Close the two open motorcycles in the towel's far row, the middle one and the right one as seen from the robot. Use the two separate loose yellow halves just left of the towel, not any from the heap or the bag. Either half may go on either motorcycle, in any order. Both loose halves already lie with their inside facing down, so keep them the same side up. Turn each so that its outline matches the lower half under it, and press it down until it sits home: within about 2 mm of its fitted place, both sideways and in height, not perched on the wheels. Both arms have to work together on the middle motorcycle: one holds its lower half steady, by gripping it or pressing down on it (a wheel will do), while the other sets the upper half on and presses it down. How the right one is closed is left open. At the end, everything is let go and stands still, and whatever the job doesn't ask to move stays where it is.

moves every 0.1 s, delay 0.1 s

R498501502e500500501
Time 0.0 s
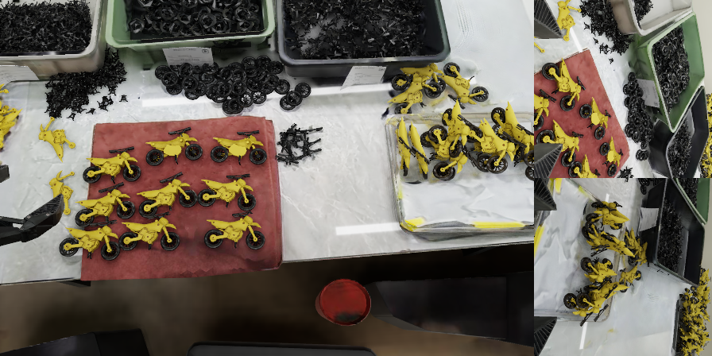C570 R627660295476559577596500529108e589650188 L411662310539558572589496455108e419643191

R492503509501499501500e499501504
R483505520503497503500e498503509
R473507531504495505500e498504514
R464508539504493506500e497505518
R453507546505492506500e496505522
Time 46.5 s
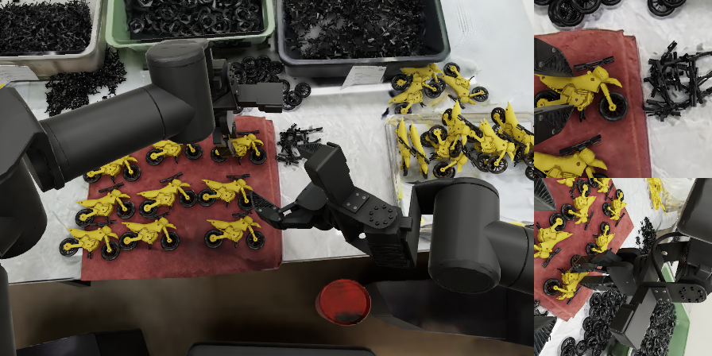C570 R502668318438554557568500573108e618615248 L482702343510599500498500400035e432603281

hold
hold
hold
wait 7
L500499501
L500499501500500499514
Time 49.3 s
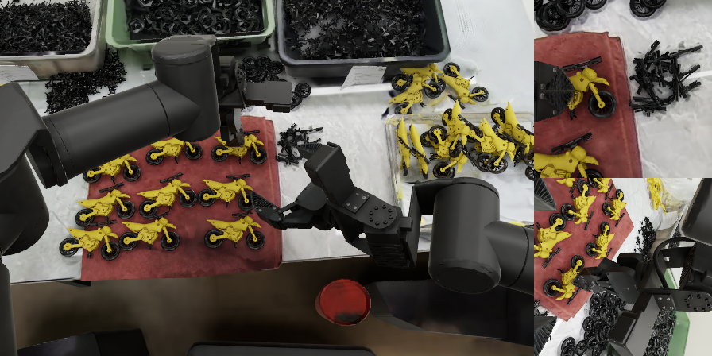C570 R502668318438554557568500573108e618615248 L487700343512599500493500400000e433603282

L500504500
L500504500
L500505500
L500504499
hold
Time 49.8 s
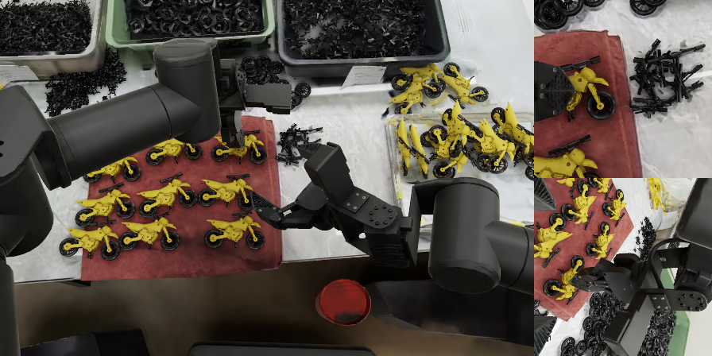C570 R502668318438554557568500573108e618615248 L487702343512599500493501400000e433603282

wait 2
L500492499
L500483499
L498474502500500500527
L497470503500500500527
L493467503500500500540
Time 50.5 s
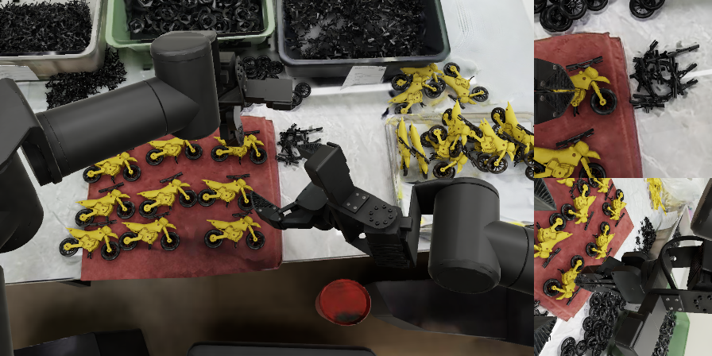C570 R502668318438554557568500573108e618615248 L486694342511599499492500400018e430599282

L489465504500500500535
L483468505501499500540
L480473504501499500539
L480480502500500500540
L482484503500500500540
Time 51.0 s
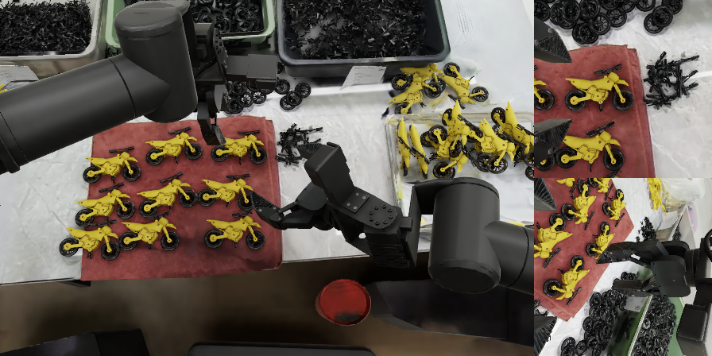C570 R502668318438554557568500573108e618615248 L478681343511599499493500400079e424592281

L490491502500500500528
L497495502500500500516
L500498500500500500506
L500498501e498503499
L500498501
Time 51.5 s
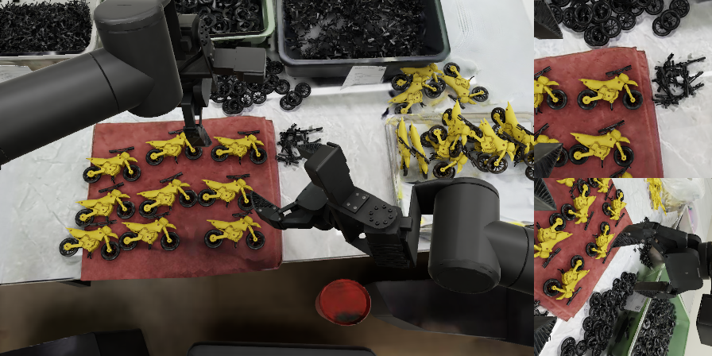C570 R502668318438554557568500573108e618615248 L475678344511599500493500400108e421591280

hold
hold
hold
hold
hold
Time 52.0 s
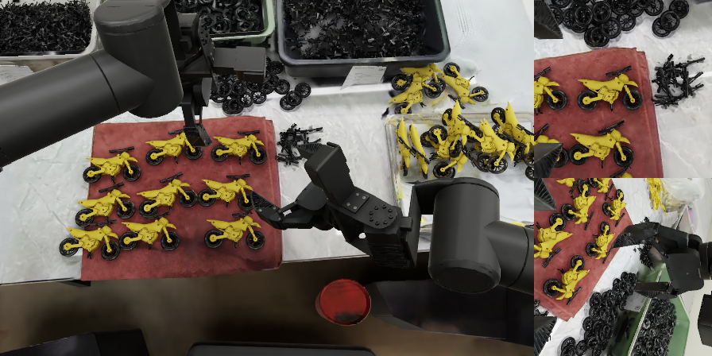C570 R502668318438554557568500573108e618615248 L475678344511599499493500400108e421591280

hold
hold
hold
hold
hold
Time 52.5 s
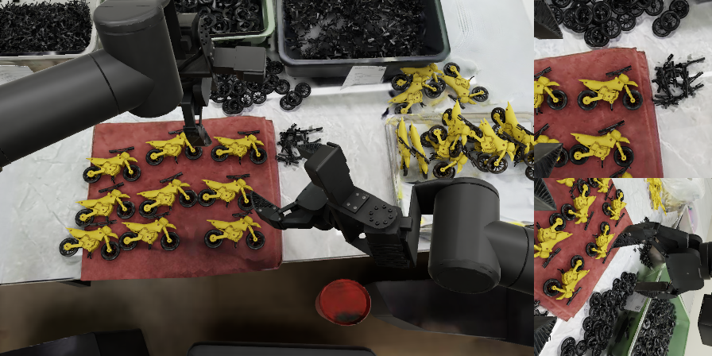C570 R502668318438554557568500573108e618615248 L475678344511599499493500400108e421591280

hold
hold
hold
hold
hold
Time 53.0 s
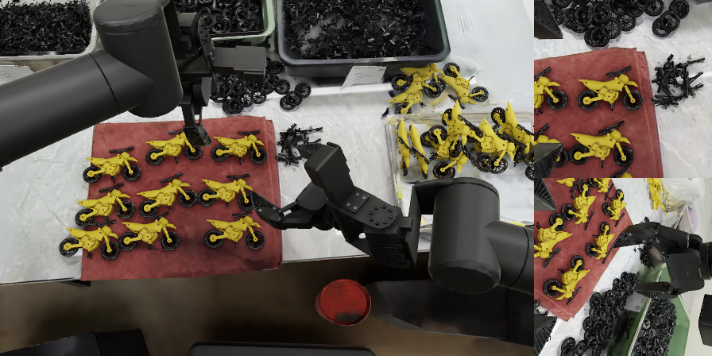C570 R502668318438554557568500573108e618615248 L475678344511599499493500400108e421591280

done
